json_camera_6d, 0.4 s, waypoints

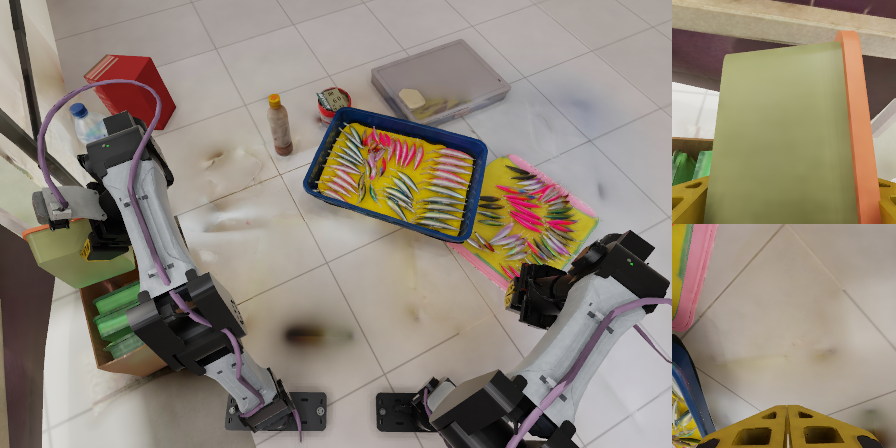R 318 135 668, -16 24 96, -30 91 -28, 0. L -416 21 608, -79 53 29, -47 -84 26, 56. Camera 854, 0 -46 -89
{"right": {"position": [0.318, 0.135, 0.668], "rotation": [0.942, 0.327, 0.071, -0.297, 0.914, -0.276], "gripper": 0.000}, "left": {"position": [-0.416, 0.021, 0.608], "rotation": [-0.386, -0.066, -0.920, -0.471, -0.843, 0.258], "gripper": 0.056}}

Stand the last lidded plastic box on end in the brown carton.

{"right": {"position": [0.318, 0.135, 0.668], "rotation": [0.942, 0.329, 0.071, -0.298, 0.914, -0.275], "gripper": 0.000}, "left": {"position": [-0.422, 0.024, 0.617], "rotation": [-0.353, -0.106, -0.930, -0.477, -0.834, 0.277], "gripper": 0.035}}
